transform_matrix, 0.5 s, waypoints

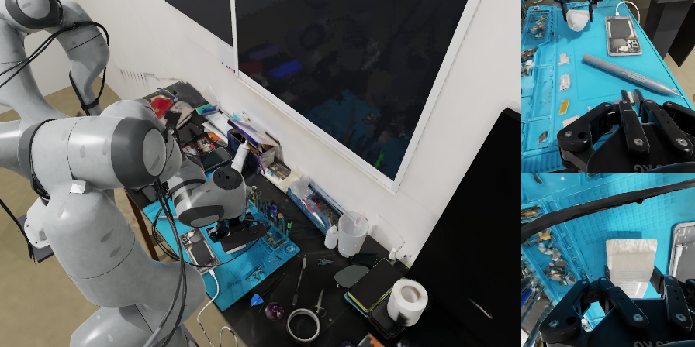R 331 -111 31, 5 13 -99, -96 27 -2, 55. L 281 128 35, -17 -80 -58, -98 21 0, 13. Camera -3 -650 1057, 42 50 -76, 77 -64 0
right matrix: -0.265 -0.963 0.051 0.331 -0.955 0.269 0.126 -0.111 -0.135 -0.015 -0.991 0.031; gripper: 0.055
left matrix: -0.121 -0.978 -0.167 0.281 -0.569 0.206 -0.796 0.128 0.813 -0.001 -0.582 0.035; gripper: 0.013

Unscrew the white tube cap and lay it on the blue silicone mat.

right matrix: -0.267 -0.962 0.052 0.332 -0.954 0.271 0.128 -0.113 -0.137 -0.016 -0.990 0.015; gripper: 0.016
left matrix: -0.123 -0.977 -0.172 0.279 -0.567 0.212 -0.796 0.126 0.814 0.000 -0.580 0.019; gripper: 0.000
